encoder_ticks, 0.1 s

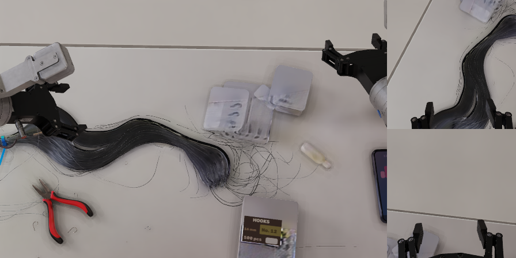R joints 13 14 -5 -105 19 62 -1, 565 -205 191, 80 16 -59, 18 -98 -2, 71. L joints -28 50 26 -85 -7 31 -69, 470 256 142, 26 -54 -80, -90 -43 0, 71. Camera 170 48 1036, 29 0 -96, 1 -100 0
2197,2205,1989,857,2268,2750,2037,71,1724,2618,2342,1086,1970,2400,1257,71

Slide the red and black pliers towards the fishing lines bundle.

2197,2205,1989,857,2268,2750,2037,71,1632,2651,2465,1122,1969,2336,1215,71
